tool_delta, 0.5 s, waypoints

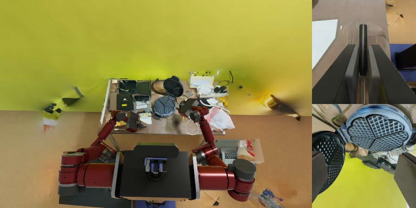R 205 1154 704, -45 69 57, -65 18 -74, 65. L -119 1289 581, 65 76 -1, -2 0 -100, 8. Camera 1342, 0 85 53, 100 0 0

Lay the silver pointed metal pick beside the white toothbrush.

R472403513519461528501 L479502520500500499492
